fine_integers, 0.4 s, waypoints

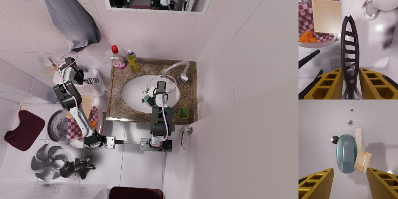R 323 -153 140, 21 27 -94, 71 -71 -4, 54. L 443 408 112, 7 16 -99, 100 3 7, 25. Camera 15 -142 1248, 26 1 -97, 6 -100 0
32311,-15338,13987,-27195,-11144,-4449,5394,44268,40759,11221,-21379,-22076,-2485,2473

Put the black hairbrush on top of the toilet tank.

32130,-15265,13908,-27137,-11126,-4416,5316,46179,45323,4116,-17535,-24430,-3410,0
